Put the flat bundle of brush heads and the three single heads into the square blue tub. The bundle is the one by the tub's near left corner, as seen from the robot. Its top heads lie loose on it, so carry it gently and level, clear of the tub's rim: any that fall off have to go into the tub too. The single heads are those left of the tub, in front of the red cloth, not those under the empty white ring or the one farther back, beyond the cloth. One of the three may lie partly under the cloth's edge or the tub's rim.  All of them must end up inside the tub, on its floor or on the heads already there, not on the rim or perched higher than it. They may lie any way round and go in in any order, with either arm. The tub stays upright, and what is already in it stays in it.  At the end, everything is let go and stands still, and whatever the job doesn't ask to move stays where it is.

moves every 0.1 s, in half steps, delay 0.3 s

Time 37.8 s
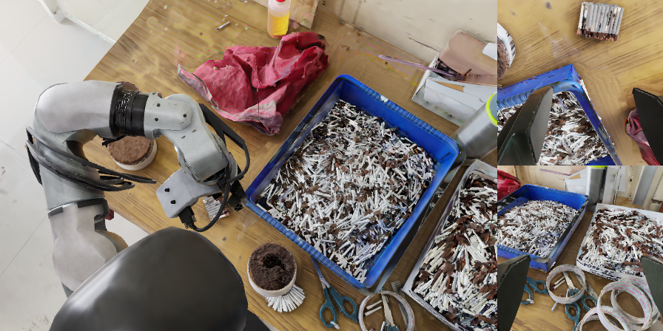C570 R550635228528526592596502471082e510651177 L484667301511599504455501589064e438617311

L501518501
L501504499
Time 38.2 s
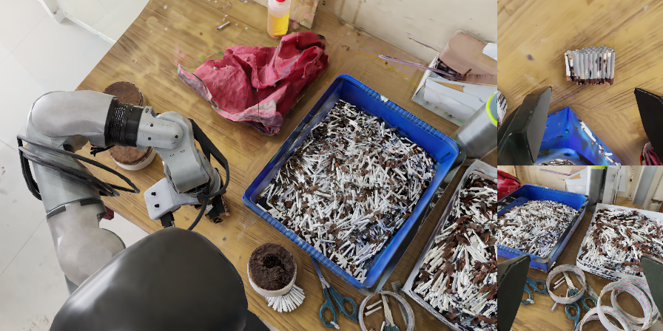C570 R550635228528526592596502471082e510651177 L479678301510599504466500594065e435621311

L499502496
L499502496
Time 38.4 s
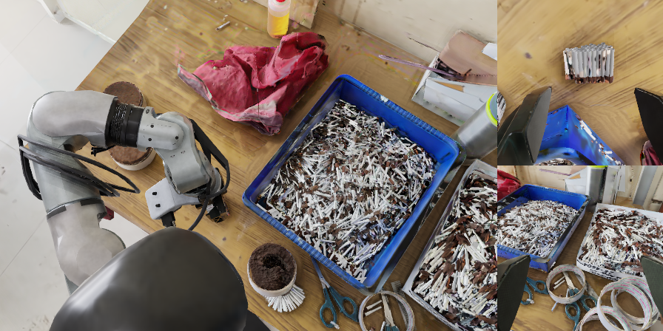C570 R550635228528526592596502471082e510651177 L480678301511599504467500594065e435621311

hold
hold
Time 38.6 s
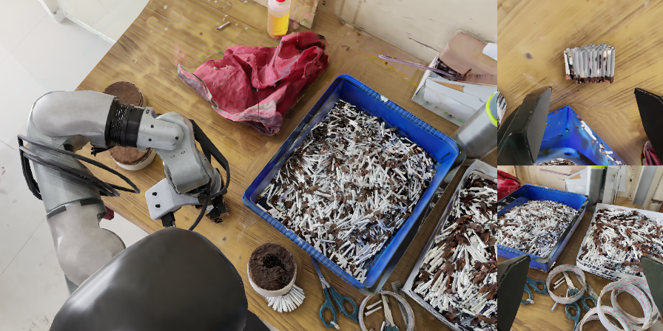C570 R550635228528526592596502471082e510651177 L480678301511599504467500594065e435621311

hold
hold
hold
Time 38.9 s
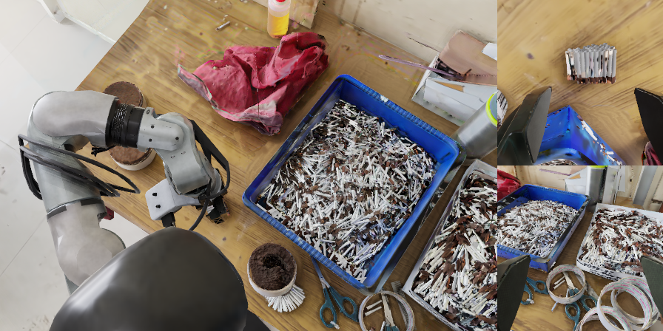C570 R550635228528526592596502471082e510651177 L480678300511599504467500594065e435622311

hold
L497512500500496500500
L493526498500492500500
L493532501501492499500
L498530504501492499500
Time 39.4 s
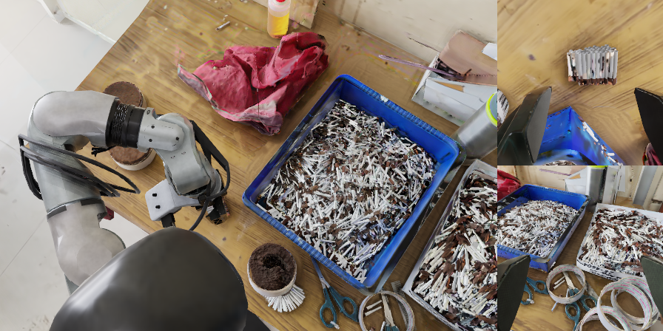C570 R550635228528526592596502471082e510651177 L480678300510599503466501594065e435622311

L503526506503494497500
L503522506
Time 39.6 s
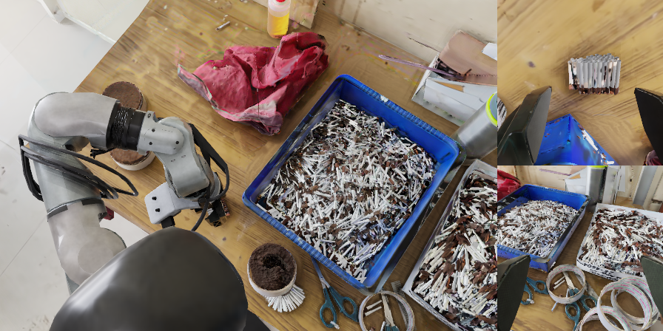C570 R550635228528526592596502471082e510651177 L479681299509600503464501593065e435623311

L503518506
L503514503
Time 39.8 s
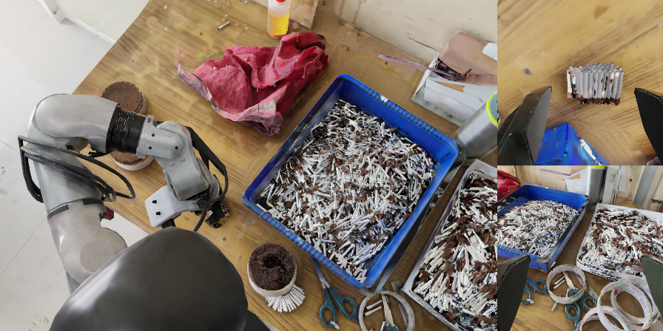C570 R550635228528526592596502471082e510651177 L478684299509600503462501593065e435624311

L501508501501502499469
L500502503501500499469
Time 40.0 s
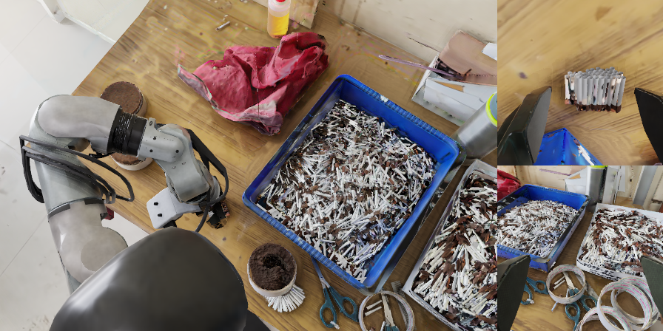C570 R550635228528526592596502471082e510651177 L478686300510599503461501592065e435625311

L500500503500500500482
L500500503501500501490
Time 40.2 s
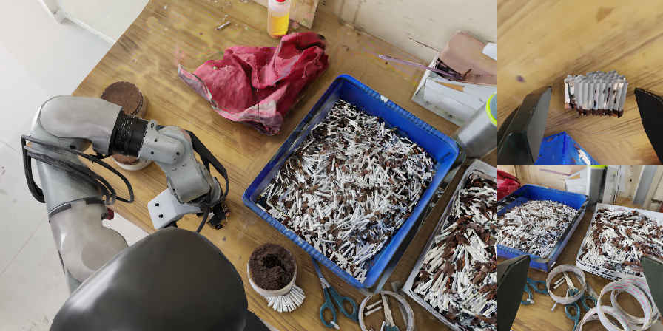C570 R550635228528526592596502471082e510651177 L478687300510599503461501592059e435625311

L500500503501500501490
L500500500500500500490
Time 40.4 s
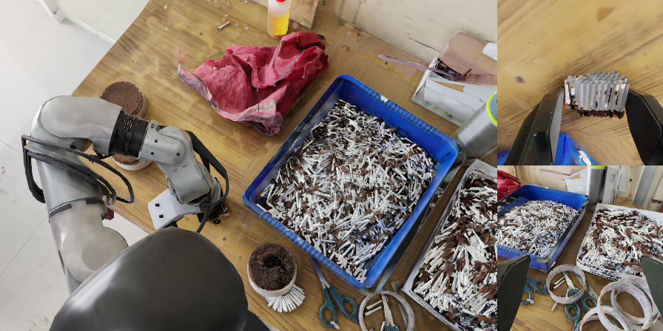C570 R550635228528526592596502471082e510651177 L479687300510599503461501592045e435625311

L503488497
L506476495
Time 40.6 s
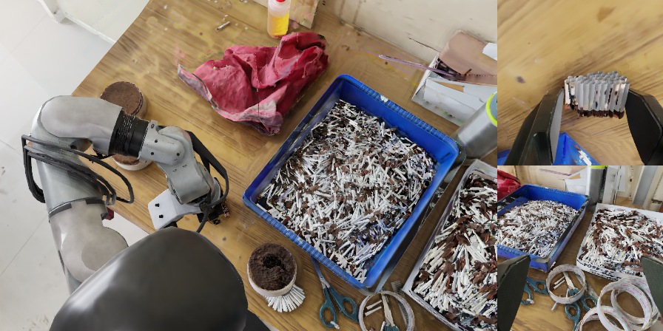C570 R550635228528526592596502471082e510651177 L479687300510599503462501592045e435625311

L513456488
L519442483
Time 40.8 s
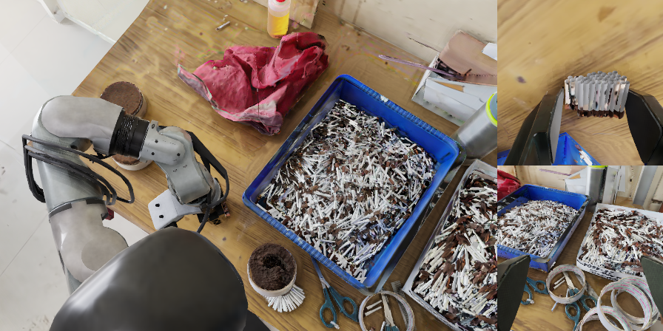C570 R550635228528526592596502471082e510651177 L479687299510599503462501592045e435625311

L521442478
L515450478
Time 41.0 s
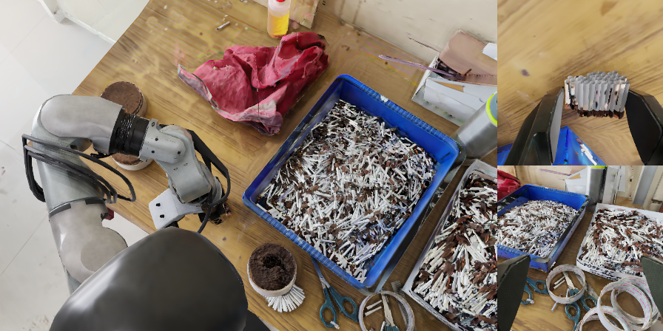C570 R550635228528526592596502471082e510651177 L480685299510599503461501592045e436624311

L509470486
L505486493
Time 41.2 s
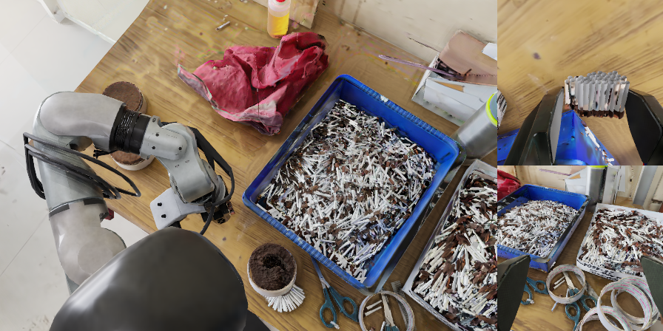C570 R550635228528526592596502471082e510651177 L482679298511599504461500592045e437622311

L503496497
L503496500
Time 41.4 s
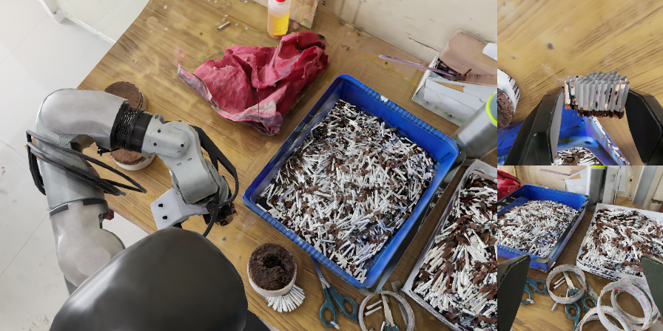C570 R550635228528526592596502471082e510651177 L483675296510599503461501592045e438621311

L503496500
L503496500
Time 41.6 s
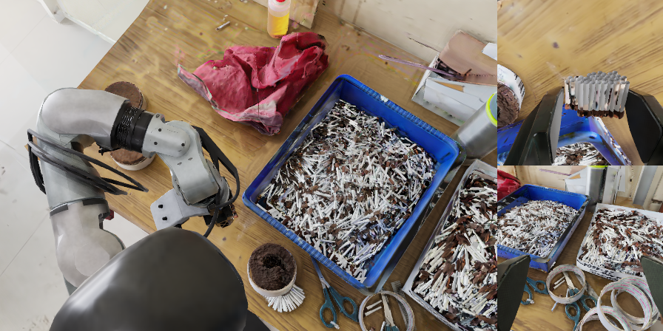C570 R550635228528526592596502471082e510651177 L483675296510599503461501592045e439621311

hold
hold
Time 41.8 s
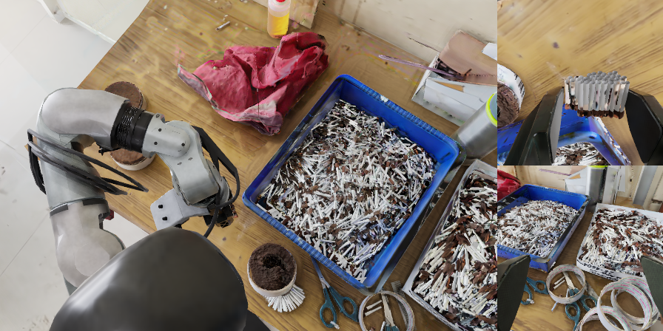C570 R550635228528526592596502471082e510651177 L483675296510599503461501592045e439621311

hold
hold
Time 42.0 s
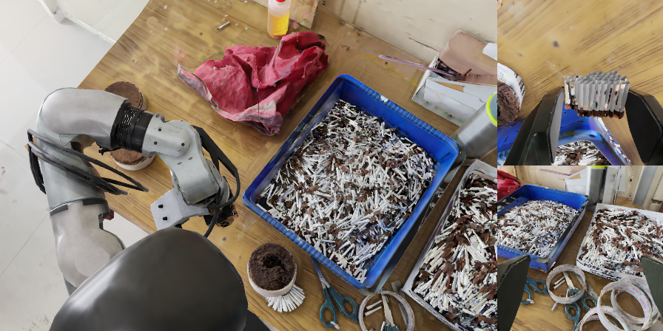C570 R550635228528526592596502471082e510651177 L483674296510599503461501592045e439621311

L500486500
L501472501
L508450500
L513436502499496501490
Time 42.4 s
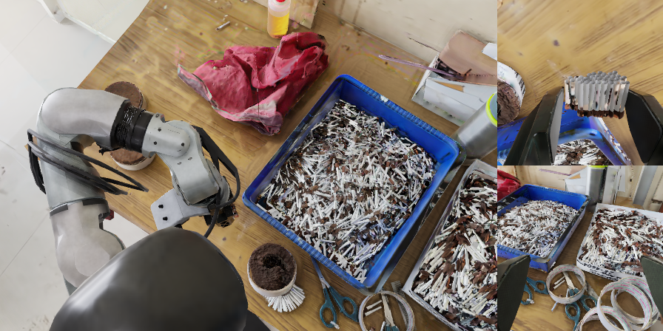C570 R550635228528526592596502471082e510651177 L483674296510599503461501592045e439620311

L533434500499490501490
L550440501497484503490
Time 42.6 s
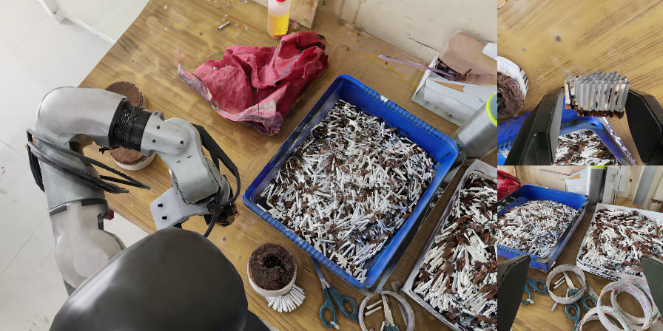C570 R550635228528526592596502471082e510651177 L484671296511599504462501592045e439619311

L569458502497478503490
L577470508496474501490
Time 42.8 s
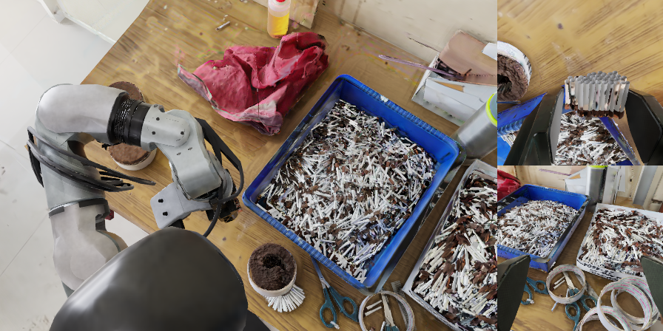C570 R550635228528526592596502471082e510651177 L485665296511599505461500592045e441617311

L583490511497470500490e573476488
L587500513500468500490e573478482
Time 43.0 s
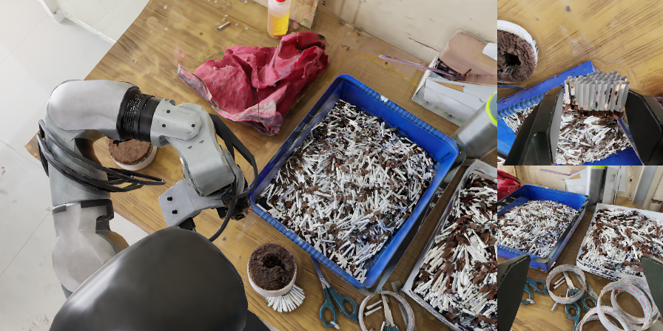C570 R550635228528526592596502471082e510651177 L490660296511599505458500591045e446615311

L579528512500468500490
L571548516500470500490
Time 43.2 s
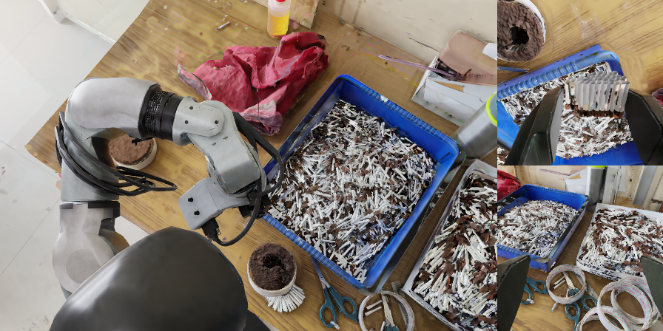C570 R550635228528526592596502471082e510651177 L498658296510599505453500588045e452613311

L553562517501474499490
L540570515503476497490
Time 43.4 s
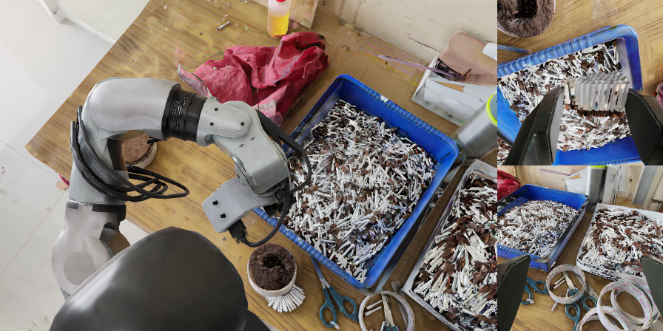C570 R550635228528526592596502471082e510651177 L505658295509599505446500584045e459612309

L522566515503482497490
L514558512504490496490
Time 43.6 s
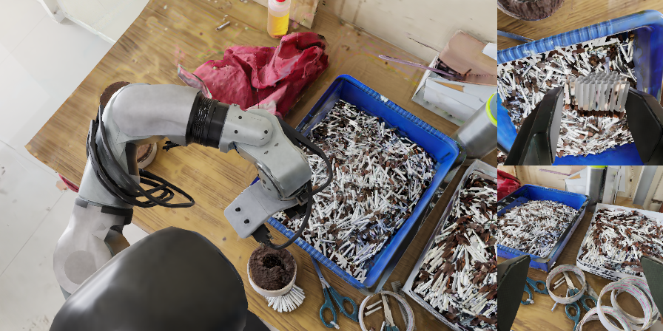C570 R550635228528526592596502471082e510651177 L510663296507600505440500580045e464614309

L509542510503496494490
L507534507
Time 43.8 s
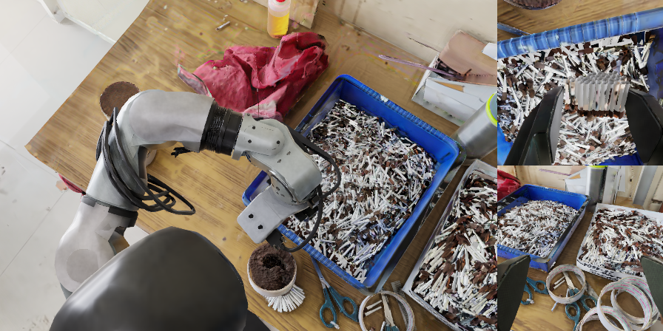C570 R550635228528526592596502471082e510651177 L513670296506600505435500576045e467617308

L505518506
L504506504
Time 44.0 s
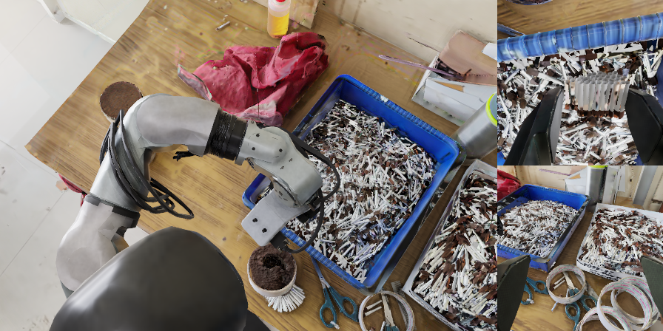C570 R550635228528526592596502471082e510651177 L514675297507600506433500574045e468620309

L503500503
hold
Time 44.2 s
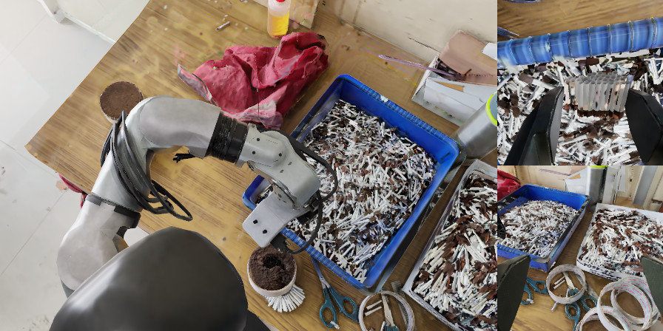C570 R550635228528526592596502471082e510651177 L514678297507600506432501574045e468621309

hold
L503500503
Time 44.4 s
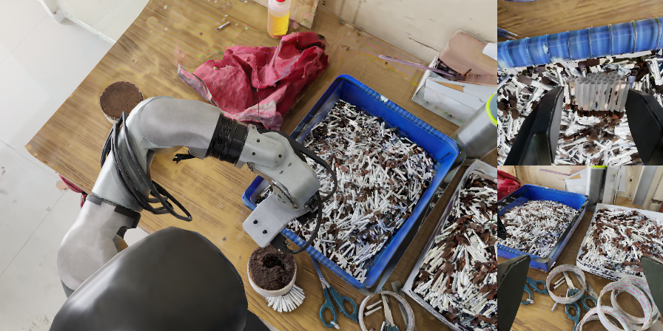C570 R550635228528526592596502471082e510651177 L514678297508600506433501574045e468621309

hold
L501500501501500501514
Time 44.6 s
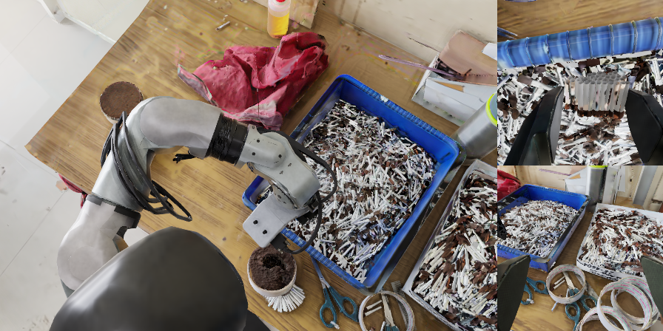C570 R550635228528526592596502471082e510651177 L514678297508599506432501574045e468621309

L501500501501500501513
L500498503500498500509
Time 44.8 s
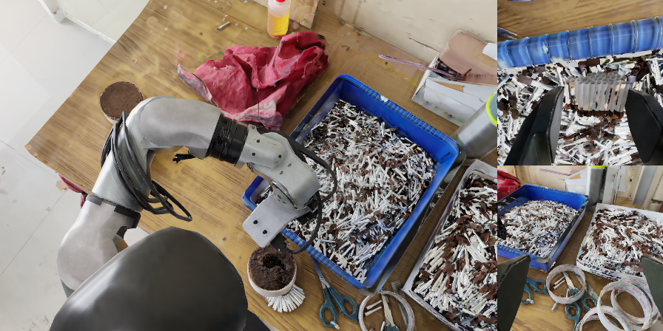C570 R550635228528526592596502471082e510651177 L514678297508599506433501574045e468621309

hold
hold
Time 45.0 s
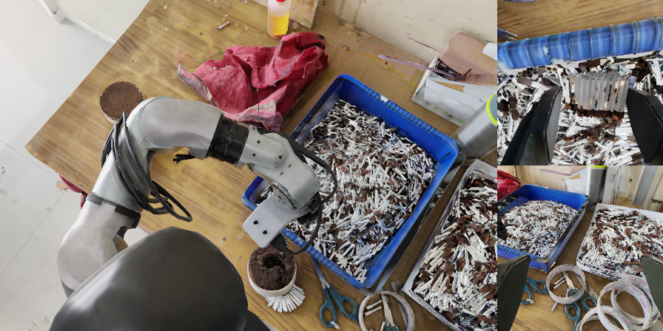C570 R550635228528526592596502471082e510651177 L514678297508599507433500574052e469621309

hold
L500480500
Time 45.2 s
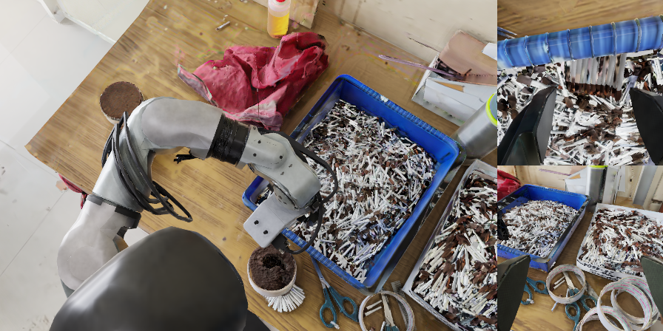C570 R550635228528526592596502471082e510651177 L514678298508599507432500574057e469621309

L499462501
L486432505
